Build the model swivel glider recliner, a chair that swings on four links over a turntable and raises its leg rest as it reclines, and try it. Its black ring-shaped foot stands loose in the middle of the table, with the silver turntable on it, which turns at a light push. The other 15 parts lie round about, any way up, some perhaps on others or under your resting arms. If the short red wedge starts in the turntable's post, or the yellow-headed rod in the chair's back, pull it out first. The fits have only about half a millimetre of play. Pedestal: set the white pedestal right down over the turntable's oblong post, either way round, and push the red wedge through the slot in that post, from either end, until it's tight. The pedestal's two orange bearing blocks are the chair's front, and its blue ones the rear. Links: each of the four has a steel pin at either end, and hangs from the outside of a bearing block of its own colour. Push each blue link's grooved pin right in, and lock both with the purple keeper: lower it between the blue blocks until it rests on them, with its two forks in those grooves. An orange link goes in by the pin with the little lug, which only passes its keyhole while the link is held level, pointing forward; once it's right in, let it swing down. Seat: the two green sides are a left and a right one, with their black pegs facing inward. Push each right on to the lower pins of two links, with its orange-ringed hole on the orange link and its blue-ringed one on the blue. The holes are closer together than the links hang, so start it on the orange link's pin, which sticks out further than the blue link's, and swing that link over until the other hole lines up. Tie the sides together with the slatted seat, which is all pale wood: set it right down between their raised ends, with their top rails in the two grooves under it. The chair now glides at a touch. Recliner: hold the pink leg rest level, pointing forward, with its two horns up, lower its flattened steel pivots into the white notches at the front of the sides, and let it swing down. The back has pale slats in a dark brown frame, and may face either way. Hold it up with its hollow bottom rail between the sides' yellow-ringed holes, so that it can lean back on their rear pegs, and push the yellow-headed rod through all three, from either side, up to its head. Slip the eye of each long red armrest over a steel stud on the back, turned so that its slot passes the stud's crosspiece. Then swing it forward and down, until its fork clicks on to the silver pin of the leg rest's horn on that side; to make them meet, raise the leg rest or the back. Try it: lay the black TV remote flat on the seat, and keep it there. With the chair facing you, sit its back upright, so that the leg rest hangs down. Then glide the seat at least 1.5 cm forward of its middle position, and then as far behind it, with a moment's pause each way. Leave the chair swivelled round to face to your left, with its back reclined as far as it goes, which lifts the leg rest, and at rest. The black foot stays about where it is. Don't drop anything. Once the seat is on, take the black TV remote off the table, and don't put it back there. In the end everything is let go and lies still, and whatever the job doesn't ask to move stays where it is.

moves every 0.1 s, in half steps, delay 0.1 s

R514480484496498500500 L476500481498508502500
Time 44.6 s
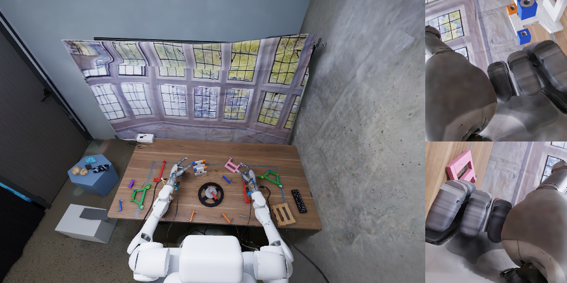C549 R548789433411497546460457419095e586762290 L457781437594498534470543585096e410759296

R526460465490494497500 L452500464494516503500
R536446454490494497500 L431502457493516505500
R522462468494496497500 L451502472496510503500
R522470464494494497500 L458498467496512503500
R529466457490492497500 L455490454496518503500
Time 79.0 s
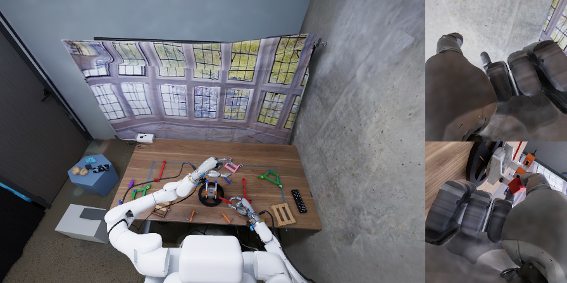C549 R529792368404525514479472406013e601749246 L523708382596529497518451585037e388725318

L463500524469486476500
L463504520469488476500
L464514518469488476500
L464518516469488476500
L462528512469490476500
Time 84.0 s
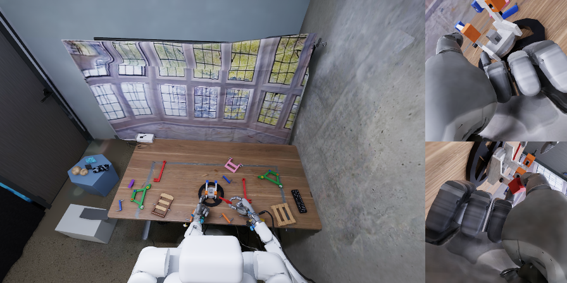C549 R529792368404525514479472406013e601749246 L486797380551479583511598518037e418764253

L509496509
L512494518
L516490520
L514492516500502502500
L511494509e523506495
L509496511e527506489
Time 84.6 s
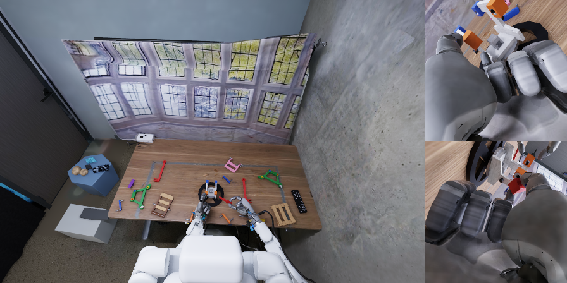C549 R529792368404525514479472406013e601749246 L489795384552479583510598518037e421765256

L505500511
L507500511
L507496511
L505496507e517502496
Le513502491
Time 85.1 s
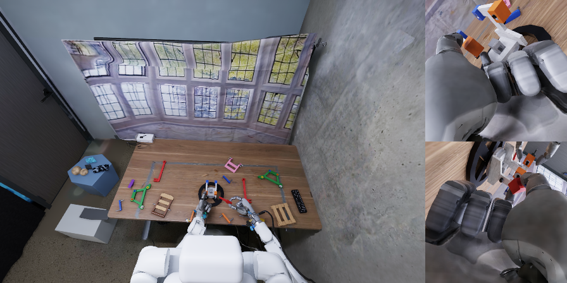C549 R529792368404525514479472406013e601749246 L490794386552479583510598518037e425766256

L500502498500500498462
L498504498500500500462
L498502498500500500482
L500500500500500500481
L500500500500500500481
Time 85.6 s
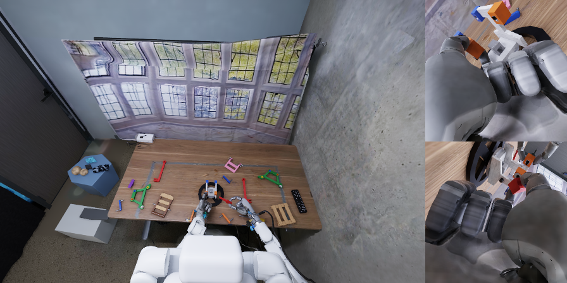C549 R529792368404525514479472406013e601749246 L490794386552479583511598518021e424766255

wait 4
L495500505500516500490
L491500509500532500490
L486500512500540502490
L484500512502542504490
L486500514502542504490
L488500515502542502490
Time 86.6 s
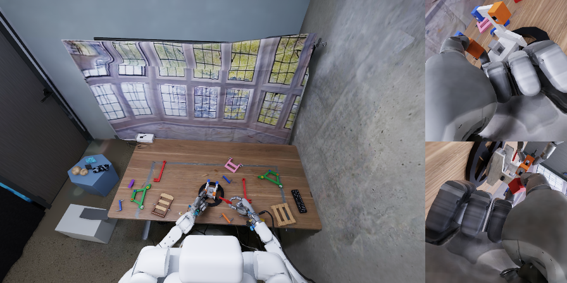C549 R529792368404525514479472406013e601749246 L487794389574479563516598514021e406760264

L488500517500542502490
L490500517500542502490
L492500517502542502490
L492500519502542502490
L494500519500542502490
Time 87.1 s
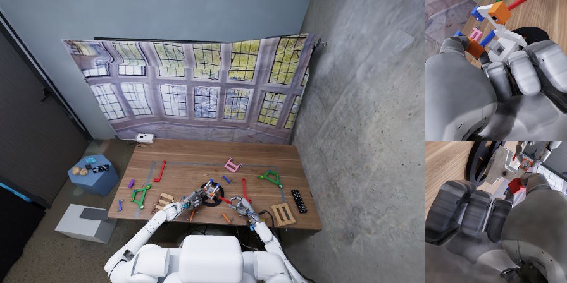C549 R529792368404525514479472406013e601749246 L485795393591478536520598509021e394751279

L496500520500542502490
L497498522500540502490
L499498522500540502490
L503498523500542502490
L503498525500542502490
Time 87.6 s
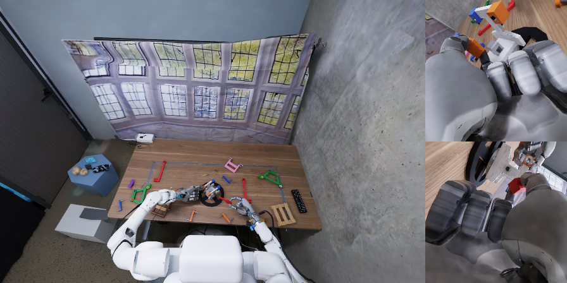C549 R529792368404525514479472406013e601749246 L484795397598478499522598501021e393744302

L504498519500524502490
L506498517500520502490
L506500515500526502490
L508498517500526502490
L510498517502526502490
